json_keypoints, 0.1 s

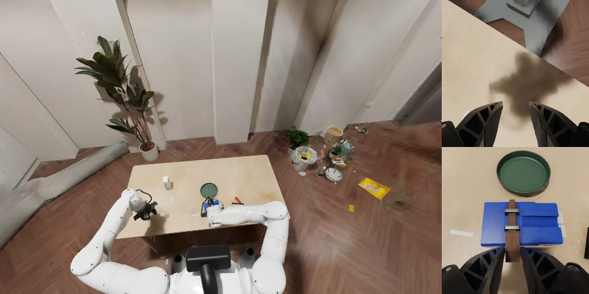R 429 -3 95, 50 11 -86, 22 -98 0, 16. L 416 372 125, 2 -17 -99, -55 82 -15, 30. Camera -78 -30 1257, 68 -5 -73, -7 -100 0
{"right": {"points": [369.9, -16.1, 198.5, 425.5, 14.9, 95.2, 433.3, -20.4, 95.2]}, "left": {"points": [414.4, 393.0, 243.5, 402.6, 393.2, 121.4, 430.4, 351.8, 129.1]}}

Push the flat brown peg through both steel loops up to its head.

{"right": {"points": [373.7, -15.3, 198.4, 431.4, 7.7, 95.2, 435.7, -11.8, 95.2]}, "left": {"points": [414.2, 393.0, 243.3, 402.5, 393.1, 121.2, 430.1, 351.9, 128.9]}}
